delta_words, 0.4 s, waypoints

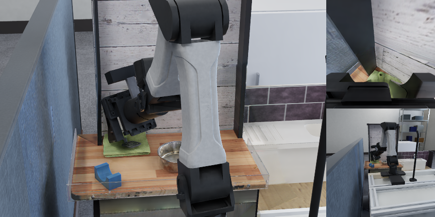R -97 560 1077, -54 51 67, 77 -1 63, 58. Camera 582, 0 41 91, 100 0 0

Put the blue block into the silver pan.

R right 1 up 24 near 7 tipnear 1 tipright 1 close 2
